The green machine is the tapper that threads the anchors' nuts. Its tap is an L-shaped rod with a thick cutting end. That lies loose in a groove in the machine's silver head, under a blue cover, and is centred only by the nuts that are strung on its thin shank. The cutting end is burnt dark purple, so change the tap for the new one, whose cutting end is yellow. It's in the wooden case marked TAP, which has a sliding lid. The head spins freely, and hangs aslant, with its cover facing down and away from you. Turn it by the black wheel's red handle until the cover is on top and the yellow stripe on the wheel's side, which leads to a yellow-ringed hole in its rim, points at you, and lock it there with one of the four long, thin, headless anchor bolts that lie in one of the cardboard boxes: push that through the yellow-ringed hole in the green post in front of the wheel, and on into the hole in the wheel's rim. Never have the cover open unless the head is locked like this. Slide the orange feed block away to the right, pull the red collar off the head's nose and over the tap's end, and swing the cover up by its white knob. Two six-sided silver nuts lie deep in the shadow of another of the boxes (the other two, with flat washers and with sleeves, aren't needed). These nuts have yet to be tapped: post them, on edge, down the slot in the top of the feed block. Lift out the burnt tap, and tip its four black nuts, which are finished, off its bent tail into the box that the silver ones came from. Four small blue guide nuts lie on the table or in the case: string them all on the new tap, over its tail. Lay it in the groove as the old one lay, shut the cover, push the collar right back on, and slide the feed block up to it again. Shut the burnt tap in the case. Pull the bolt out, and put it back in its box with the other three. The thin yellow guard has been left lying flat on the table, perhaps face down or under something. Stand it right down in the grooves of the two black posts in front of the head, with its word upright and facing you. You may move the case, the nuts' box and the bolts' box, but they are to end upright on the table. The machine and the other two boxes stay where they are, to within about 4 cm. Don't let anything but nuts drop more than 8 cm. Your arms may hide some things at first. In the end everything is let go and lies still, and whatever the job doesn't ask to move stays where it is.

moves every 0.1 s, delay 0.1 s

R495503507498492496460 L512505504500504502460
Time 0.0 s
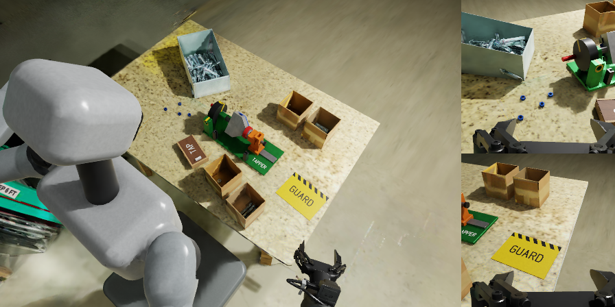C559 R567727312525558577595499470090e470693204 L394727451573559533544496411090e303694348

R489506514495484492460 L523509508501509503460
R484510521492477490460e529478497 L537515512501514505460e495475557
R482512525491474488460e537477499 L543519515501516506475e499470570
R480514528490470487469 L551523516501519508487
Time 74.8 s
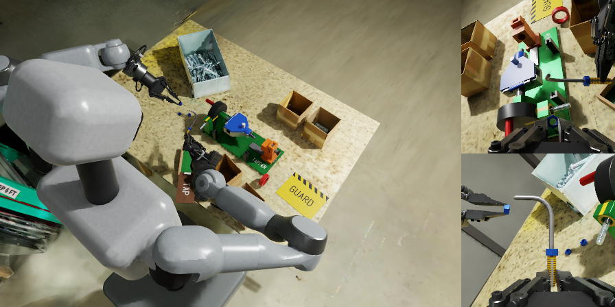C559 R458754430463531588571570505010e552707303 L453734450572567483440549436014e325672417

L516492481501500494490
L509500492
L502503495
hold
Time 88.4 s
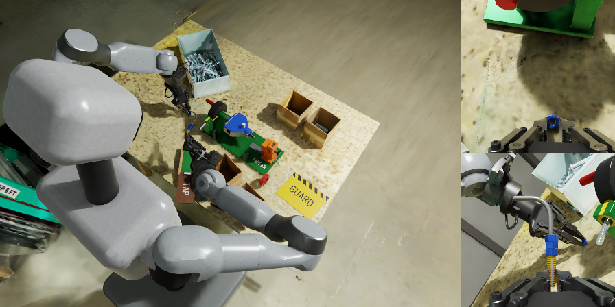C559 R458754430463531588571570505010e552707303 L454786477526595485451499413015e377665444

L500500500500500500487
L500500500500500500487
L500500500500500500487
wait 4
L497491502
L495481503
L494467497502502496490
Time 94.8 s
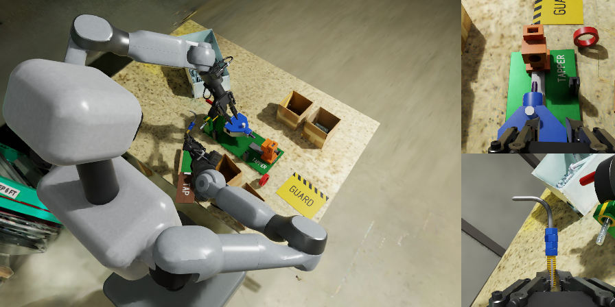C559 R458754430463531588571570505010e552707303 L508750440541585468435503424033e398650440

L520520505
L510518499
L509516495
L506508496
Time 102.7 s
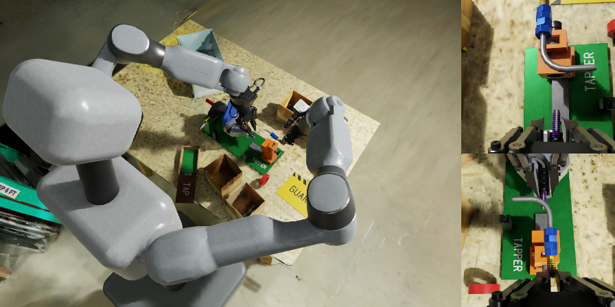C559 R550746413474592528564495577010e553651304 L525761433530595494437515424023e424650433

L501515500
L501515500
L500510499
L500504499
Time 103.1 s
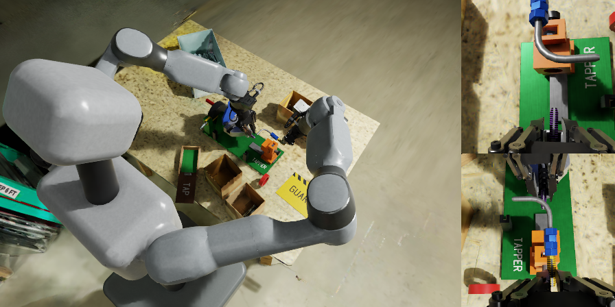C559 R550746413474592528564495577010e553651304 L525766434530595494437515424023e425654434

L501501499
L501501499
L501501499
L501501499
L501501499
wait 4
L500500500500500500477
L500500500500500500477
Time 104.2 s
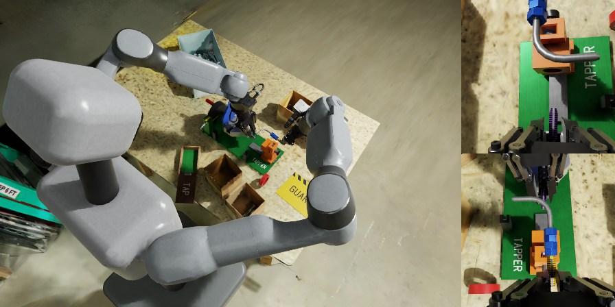C559 R550746413474592528564495577010e553651304 L525767434530595494437515424019e426654434

L500500500500500500486
L500500500500500500491
L500500500500500500491
L500500500500500500491
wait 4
L500494500
L500487500
L499476500505500505491
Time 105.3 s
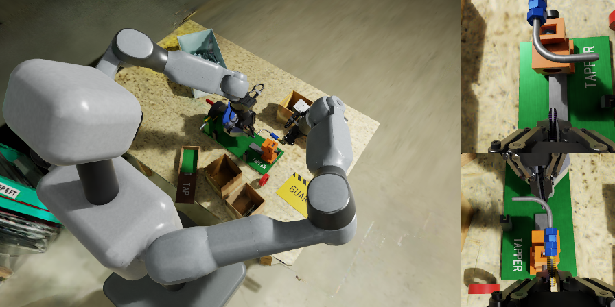C559 R550746413474592528564495577010e553651304 L525766434529595494437515424010e426653433

L499469500509500511491
L492470485508501509491
L481476477506500505491
R492503506499500499490 L469484466502500503491e485468493
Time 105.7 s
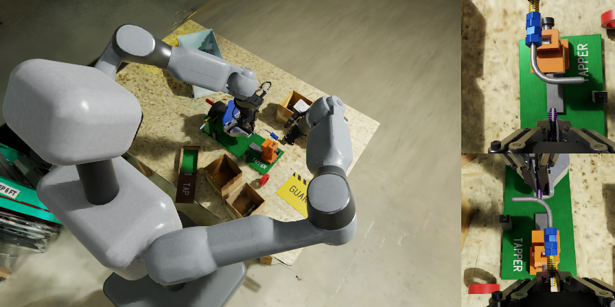C559 R550746413474592528564495577010e553651305 L522756431518598504436515425010e429643427

R485506513498500498490 L467487459e483465491
R473509521498499498490 L471492466502511496491
R467511525498499497490 L477496470503521491491
R464512527497499497490 L480498469504527488491e469481502
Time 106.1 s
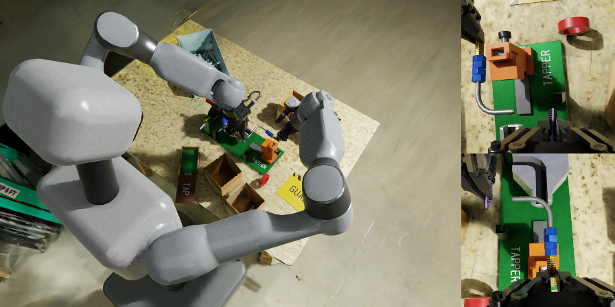C559 R545748419477594526565495576010e552650311 L513751417523597504429520433010e422633426

R463512527497498497490 L482498468504531487491e469484502
R465512527497498497490 L481499466505532486491
R466512526497499497490e481495539 L481499464504530484491
R472509522498500497490e481493534 L479498455504530483491
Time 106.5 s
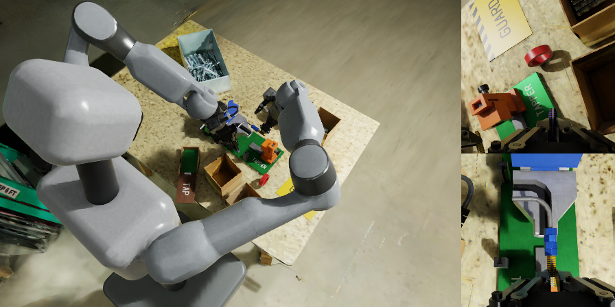C559 R531752429480595523564495577010e547650324 L508750404544590497414541471010e409628428

R480508516497499497490 L478497452504529482491
R491504509 L476497445503529481491e474511512
R496502503 L475498442502528480491e479517514
Re495491502 L475502439499527480491
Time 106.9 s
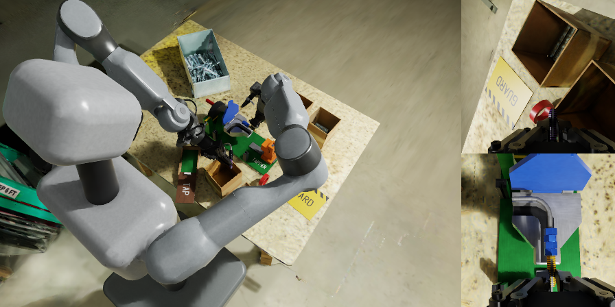C559 R524755435483596520563495577010e542648333 L501747385564574479426567511010e399631432

Re494489503 L476504440496528480491
R503500499 L486506463486514489491
R501500500 L498507485478500499491
L511503505476491503491e485537516
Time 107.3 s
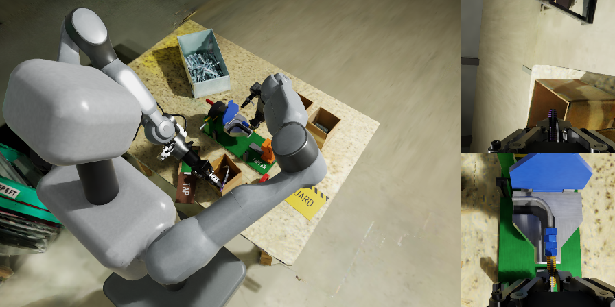C559 R524755435483597520563495577010e540646334 L495748365569554452448583519010e396641437

Re494490502 L513500511476489505491e483533513
Re493489503 L514494517476489505491
R502500500 L512491518476489504491
L511491521476489503491
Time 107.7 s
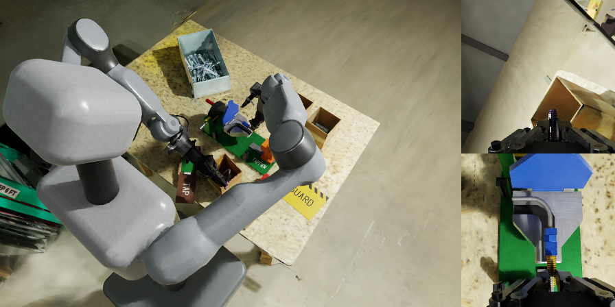C559 R525755434483597520563496577010e539645335 L499747368573540444442580482010e390654442

L509492520476490503491
L508494519481491502491
Re494491502 L506495515486493501491e489518503
Re495492502 L503497508493497500491e492512502
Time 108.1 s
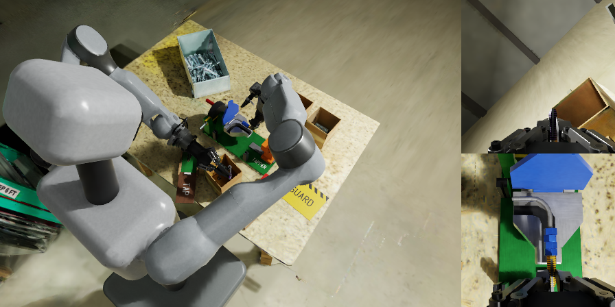C559 R524755435482596520563496577010e539644335 L502744375579526444444567452010e386660444

R502500499 L502499504
hold
hold
hold
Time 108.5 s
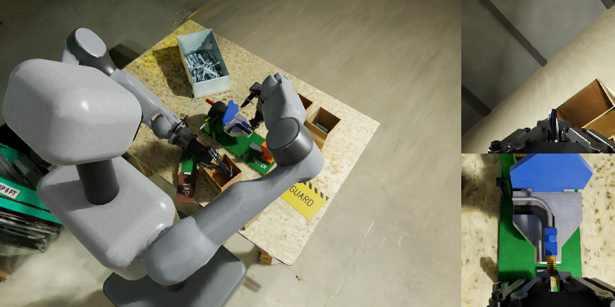C559 R524755434483597520563495577010e538643336 L502744376580524444445565448010e384663444

hold
hold
hold
hold
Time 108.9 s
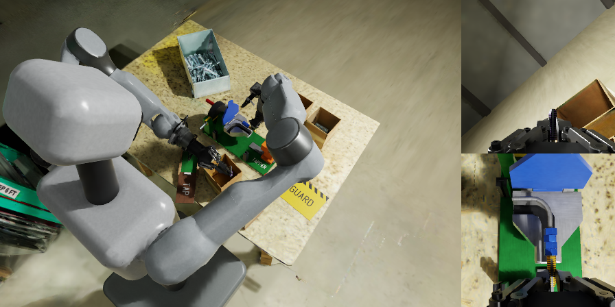C559 R525755434483597520563495577010e538643336 L502743376580523444445565448010e384662444

R500507500499501499490 L498502495506502499491
R500515499498502498490 L496505490513505499491
R500518498498501497490 L493500482522509498491
R500516498498500497490 L490497477529512496491
R499513498498500498490 L481488484530513500491
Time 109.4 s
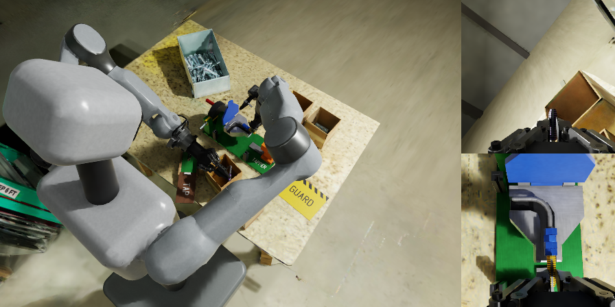C559 R525759434486597519564495576010e537644338 L501745372576536445443577471010e385657443

R500513499498500498490 L473484494529513505491
R501511499e493501510 L463492518520508515491e471454481
R501511499498500499490e493500509 L453506535511503524491e468466482
R501506500 L453515546507498526491
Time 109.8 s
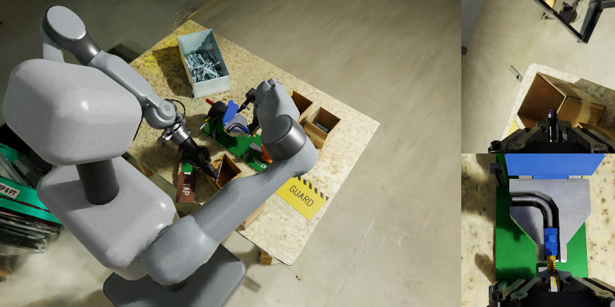C559 R524764434488598517564495576010e535645340 L487743374558564450428570506010e381639436

R500502501 L456520547508496526491
L459532544508495525491
L463539542508495524491e521496500
L474545536507495521491e531507506
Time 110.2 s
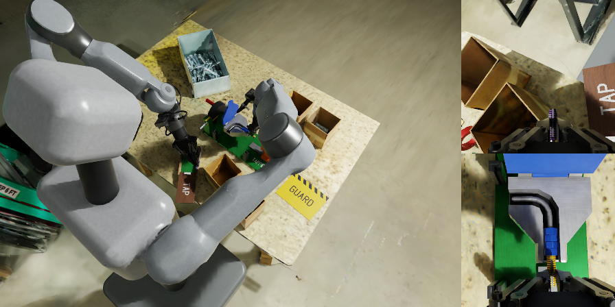C559 R524765434488598516564495577010e534645342 L469754391532586460408538507010e380631432

L485546530507496517491
L492538521506498511491
L496528515505499507491
L499514508503499504491
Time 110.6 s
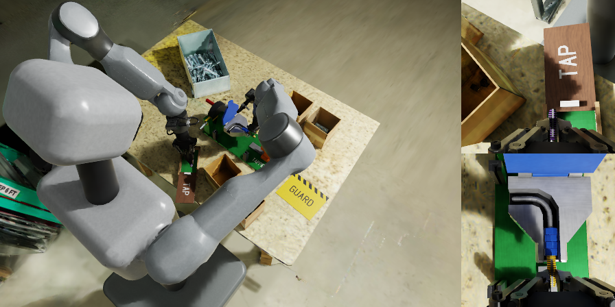C559 R525765434488598516564495577010e534645342 L463770401515594469402517505010e393633434

L499505503
hold
hold
hold
R500500500500500500516 L499509500
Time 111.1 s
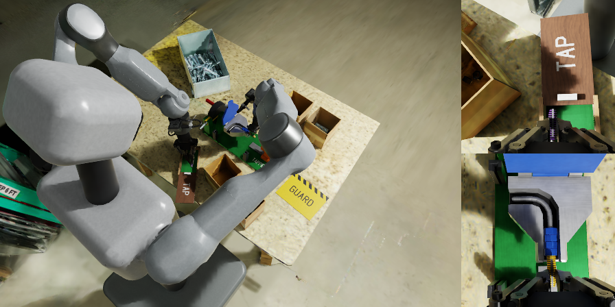C559 R525765434488598516564495577010e534645342 L463772402513595471401515505010e396635434

R500500500500500500516 L499518500
R500500500500500500514 L499520500
R500500500500500500505 L499518501
R501494499 L500516501
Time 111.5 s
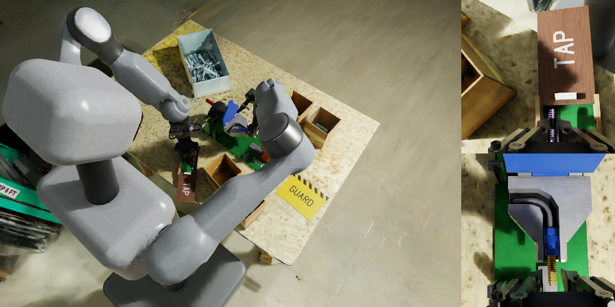C559 R525765434488598516564495577024e534645342 L463778402513595471401515505010e399638436

R501488499 L499515500
R504480497 L500513500
R507476496 L500513501
R508477496 L500508501e499508504
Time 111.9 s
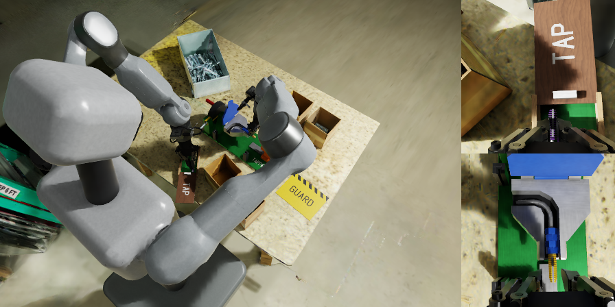C559 R525760433488598515564496577025e534642340 L463784402513595471401515505010e401642437

R508481496 L499503501e497505502
R505490496 L499502501
R503496498e497494498 L499502501
Re497496501 L499502501
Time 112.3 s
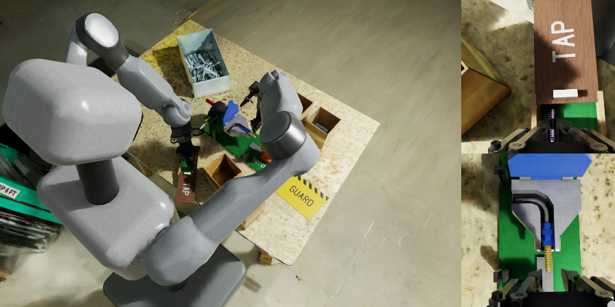C559 R527754432488598516564496577025e534639337 L463785402513595471401515505010e401643438

L499502501
L499502501
L499502501
L499502501
L499502501
L499502501
L499502501
L499502501
L499502501
L499502501
R507497491500501500540 L499502501500500500514
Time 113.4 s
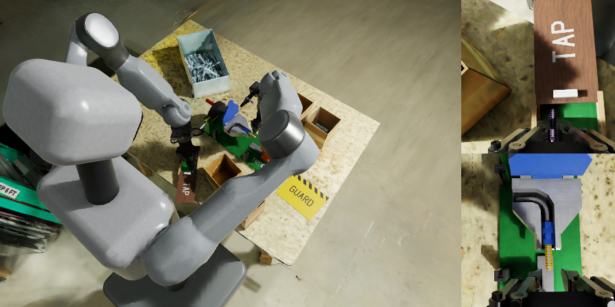C559 R527754432488598516564495577025e534637337 L463785402513595471401515505010e401643438

R515495483500501500540 L499502501500500500508
R530492467501503501540 L499490501500500500506
R539492455500503502522 L498477501
R544503447499504502510 L500470500
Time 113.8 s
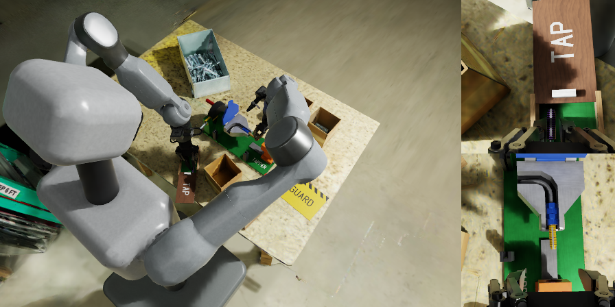C559 R534752423488598516565496576069e537636329 L462783402512595471401514505016e400642437

R542514446499503502500 L501470499
R534532448498503503500 L501482499
R529543453498503503500 L502493500
R522551462499503503500
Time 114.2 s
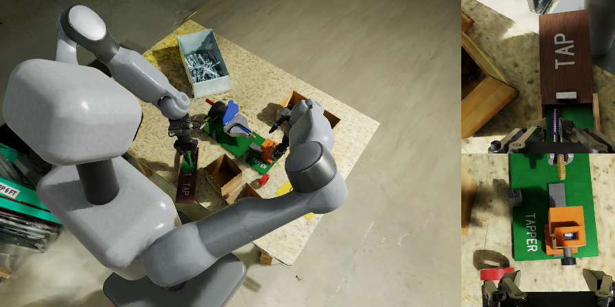C559 R549759404486598515567498574074e545637315 L463774403513595471401515505016e396636435

R519552468501503503500
R511544479501502503500
R506536486
R503524495
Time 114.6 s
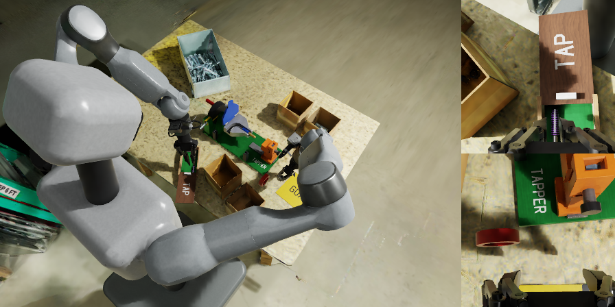C559 R555777394483597517569500572074e550646311 L463774403512595471401515505016e396636435

R502518497e505514500
R501514498e504512499
R501513499
R501507499
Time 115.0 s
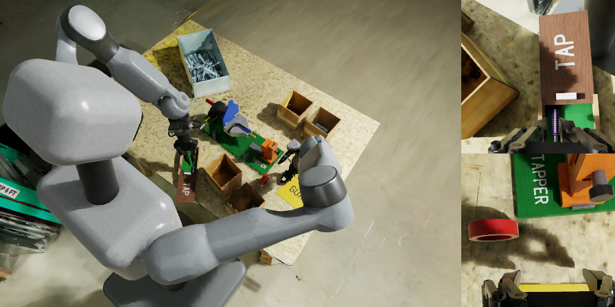C559 R556784393483597516569500572074e552651311 L463774403513595471401515505016e396636435

R501503500
hold
hold
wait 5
R502502500 L500500500500500500528
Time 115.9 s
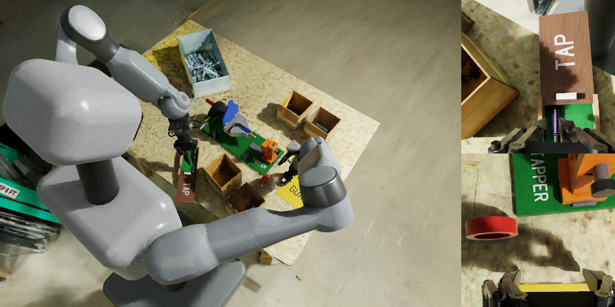C559 R556785393483597516569500572074e552652312 L463774403513595471401515505016e396636435

R503504499 L500500500500500500528
R504503496 L495501492501499505520
R505502494 L490502484503498509505
R509501491 L490505480503499510500
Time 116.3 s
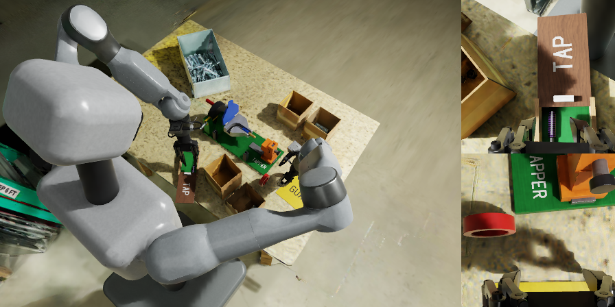C559 R557786392483597517569500572074e552653311 L461774401509596472401510503043e398636435

R510500489 L490508482502499510500
R511500488 L494512490501499506500
R511500488 L498514496
R512500488 L500509500
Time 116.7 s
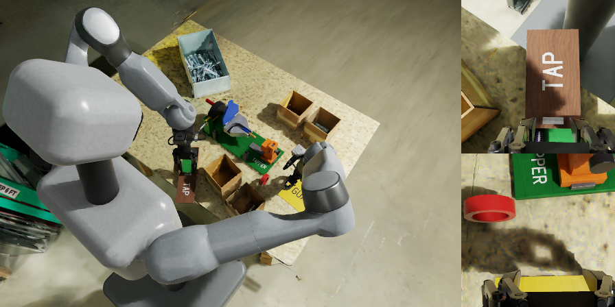C559 R560787389482597517569500572074e553653309 L458777395499597474400500502043e407636433

R512500489 L499504501
R512500489 L500502502
R511500488 L500502502
R511500488 L499502501
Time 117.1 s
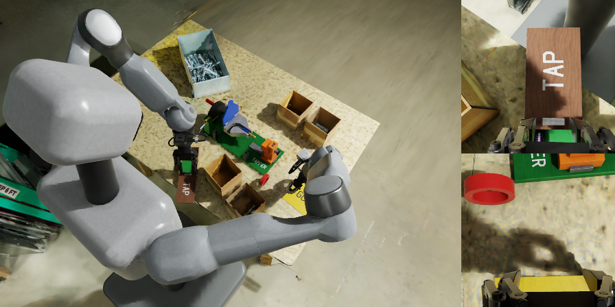C559 R564787385483597517569500572074e554653306 L458778395499597474400500502043e407637433

R511500488 L499502501
R511500489
R511500489
R504496495
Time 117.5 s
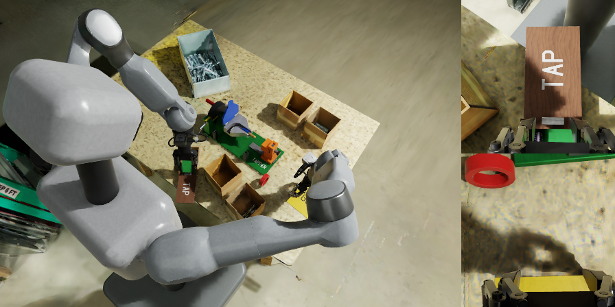C559 R568787382482597517569500572074e554653304 L458779395499597474400499502043e408637433

R499492500e500498494
R495483504e499494492
R494476505
R495474505
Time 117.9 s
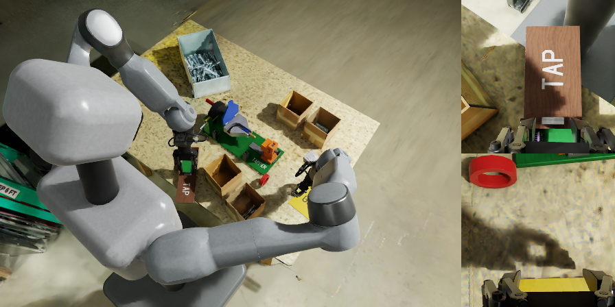C559 R568783381483597516569500572074e554652302 L458779395499597474400499502043e408637433

R496476504
R497486503
R499495501
hold
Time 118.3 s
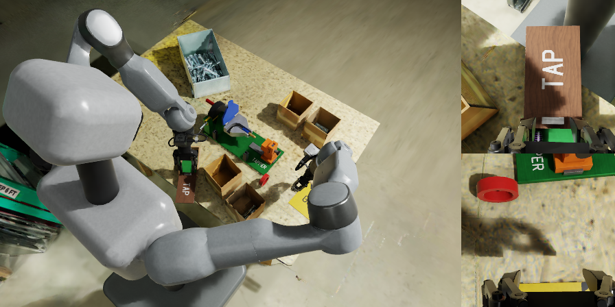C559 R567775383483597517569500572074e553648300 L458779395499597474400499502043e408637433

hold
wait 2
R488497501501500501500 L500500500500500500460
R478494503501499502500 L500500500500500500460
R466490505502498503500 L500500500500500500468
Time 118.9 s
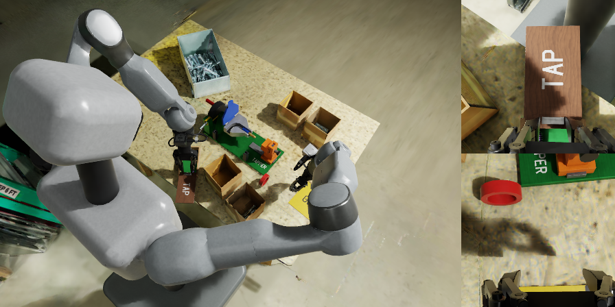C559 R564775383482597517569500572074e553648299 L458779395499597474400499502029e408637433

R460487508504497503500 L500500500500500500475
R456487508504497503500 L500500500500500500475
R456487507503497503500 L500500500500500500475
R461496508503497503500 L500502505
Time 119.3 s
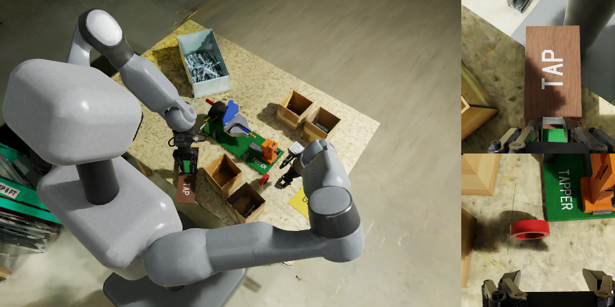C559 R549771385477595520567500574074e553646296 L458779395499597474400499502026e408637434

R468505509503498502500e503508500 L501505509
R480516506e504513505 L501505518
R487521505 L501504526
R493520504 L501504531
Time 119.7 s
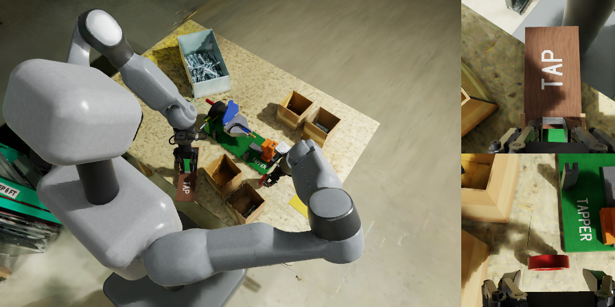C559 R538774388475594522565499576074e553648296 L458779398498596473400499503026e407637434

R494517504 L501504532
R495514505 L501504533
R495514504 L501504533
R497508503 L501504533
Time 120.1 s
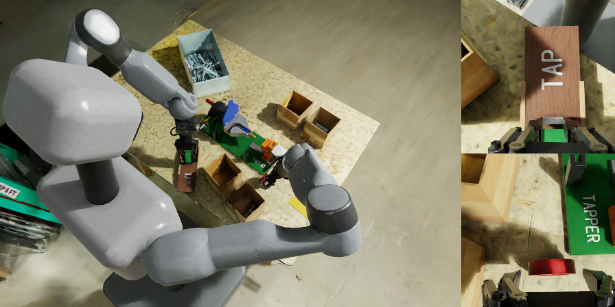C559 R536780389475594522565500576074e554651299 L459779408499596473400499503026e404638435

R499503502 L501504531
R500499503 L501504529
R499499502 L501504527e493509505
L501503521e493508505
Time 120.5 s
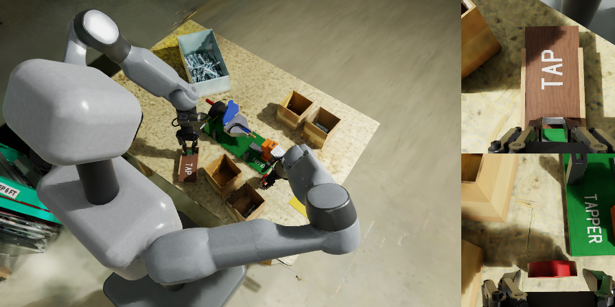C559 R536782389475594522565500576074e554652301 L459779419499597474400499503026e403639436

L500503515
L500502511
L500502511
L500502508
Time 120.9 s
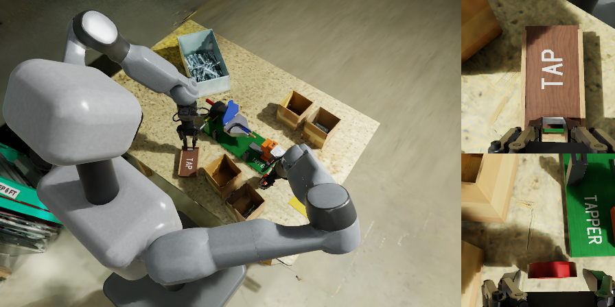C559 R536781389475594522565500576074e554652301 L459779425499597474400499503026e401641437

L500502504
L500502502
L500502502
L500502502
L500502502
L500502502
L500502501
L500502501
L500502502
L500502502
L500502501
L500502501
L500501501501500500514
L500500500501500500511
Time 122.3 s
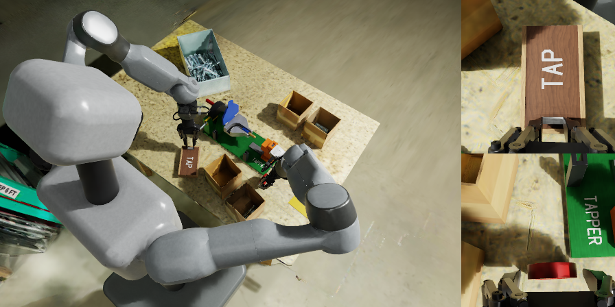C559 R536781390475594522565500576074e554652301 L459779426499597474400499503026e401641437

L500500500500500500509
hold
L501487500499499499500
L502476500498498499500
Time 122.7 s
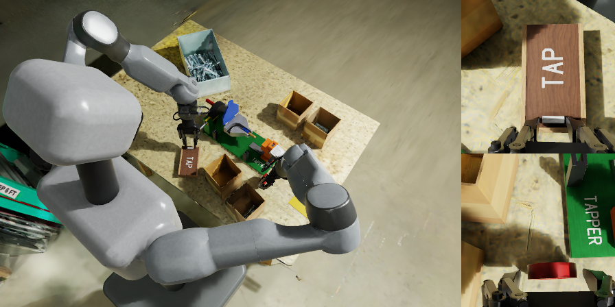C559 R536781390475594522565500576074e554652301 L459779426499597475400499502035e400641437

L511469508491489496500
L520469513484481492500
L526470527481475490500
L529471529479474490500
